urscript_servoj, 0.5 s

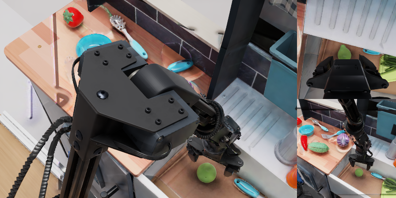R joints -5 19 40 3 21 -27, 283 -25 -34, 16 0 -99, 31 -95 5, 56. Camera 20 -137 608, 36 38 -85, 73 -68 0
servoj([-0.0951, 0.3265, 0.6934, 0.0580, 0.3608, -0.4625])
rq_move(0)

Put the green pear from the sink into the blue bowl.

servoj([-0.0830, 0.3552, 0.6910, 0.0037, 0.3246, -0.4062])
